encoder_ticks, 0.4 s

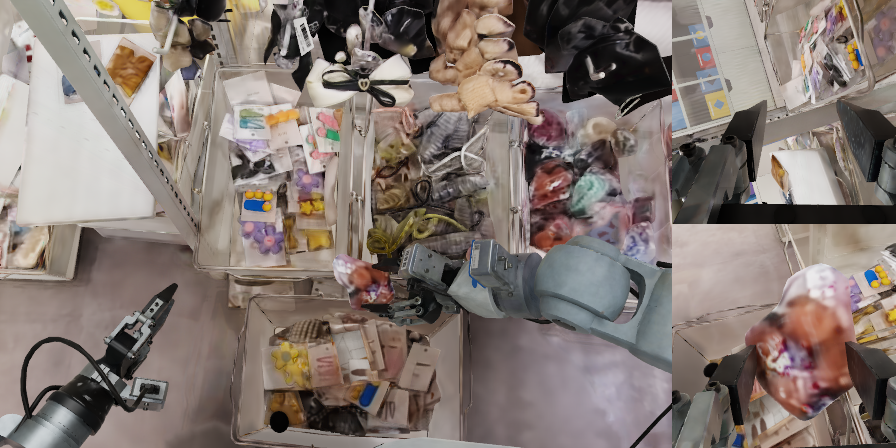R joints -5 32 -59 121 51 -26 -17, 314 39 241, 7 76 -65, 99 -14 -5, 55. L joints 62 14 58 -126 28 28 -57, 266 304 270, 87 -36 -34, -25 27 -93, 46. Camera 103 64 1082, 34 3 -94, 10 -100 0
1990,2417,1372,3423,2631,1755,1851,55,2752,2206,2710,609,2371,2371,1402,46

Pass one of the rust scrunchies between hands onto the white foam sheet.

2000,2443,1370,3405,2619,1759,1828,14,2722,2101,2578,653,2620,2229,1574,46
